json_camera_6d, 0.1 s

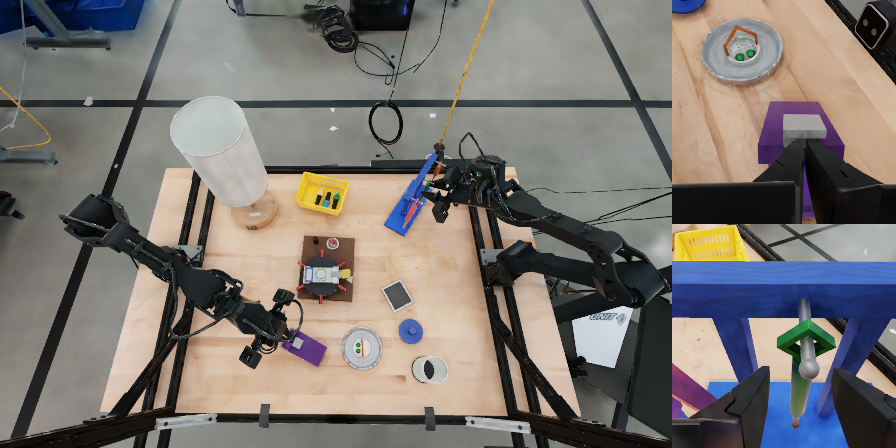R 262 -99 910, -69 -20 69, 55 -76 34, 32. L -111 277 771, 63 58 51, -44 81 -38, 0. Camera 932, -1 -41 -91
{"right": {"position": [0.262, -0.099, 0.910], "rotation": [-0.461, -0.617, -0.638, 0.554, -0.762, 0.336], "gripper": 0.032}, "left": {"position": [-0.111, 0.277, 0.771], "rotation": [0.638, -0.018, -0.770, -0.438, 0.815, -0.381], "gripper": 0.000}}

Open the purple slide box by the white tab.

{"right": {"position": [0.262, -0.099, 0.910], "rotation": [-0.462, -0.616, -0.638, 0.553, -0.762, 0.336], "gripper": 0.032}, "left": {"position": [-0.085, 0.283, 0.752], "rotation": [0.668, 0.016, -0.744, -0.438, 0.817, -0.375], "gripper": 0.000}}
